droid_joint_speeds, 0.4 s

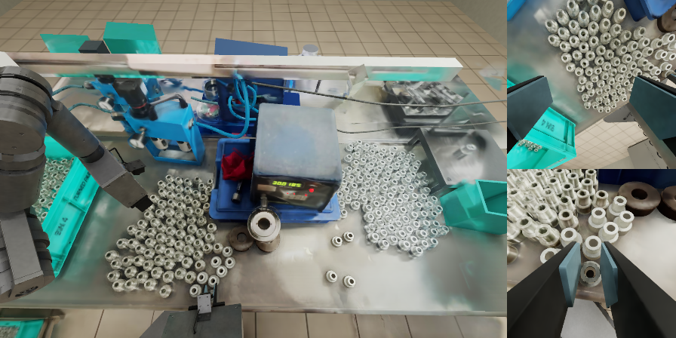R joints 132 -112 -14 53 10 -42 -117, 358 135 42, 45 51 -73, 75 -66 1, 19. L joints -121 -89 106 -110 -16 138 -25, 388 400 192, 0 -3 -100, -1 -100 3, 82. Camera 416 55 642, 40 35 -85, 67 -74 1

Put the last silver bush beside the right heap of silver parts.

[0.20, 0.18, 0.10, 0.52, 0.13, -0.31, -0.05, 1.00, 0.00, 0.00, 0.00, 0.00, 0.00, 0.00, 0.00, 0.00]
